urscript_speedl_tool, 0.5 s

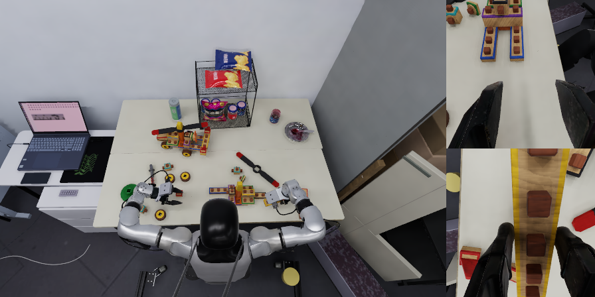R 288 1072 398, -3 99 10, -30 -11 95, 31. L -174 1032 383, 86 51 2, 1 1 -100, 45. Camera 1169, 1 85 53, 100 -2 0

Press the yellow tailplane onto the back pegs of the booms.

speedl(in_tool([0.055, 0.114, -0.146, -0.39, -0.07, -0.56]), a=5) # right
rq_move(255) # right
speedl(in_tool([0.000, 0.000, 0.000, 0.00, 0.00, 0.00]), a=5) # left
rq_move(116) # left
